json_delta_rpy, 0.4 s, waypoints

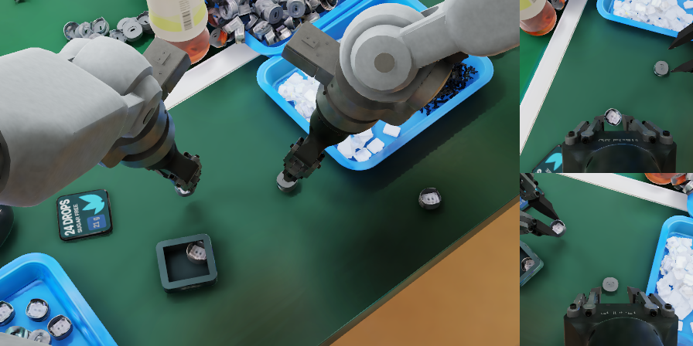R 482 -149 47, 29 11 -95, 37 -93 0, 41. L 543 -18 50, 12 -28 -95, -93 -38 0, 28. Camera 36 217 954, 43 -30 -85, -57 -82 0

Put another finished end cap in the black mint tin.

{"right": {"position": {"x": 0.0, "y": -0.1, "z": 0.0}}, "left": {"position": {"x": -35.3, "y": 32.5, "z": 3.0}, "rotation": {"roll": -0.1, "pitch": 0.1, "yaw": -0.3}, "grip": 0.21}}
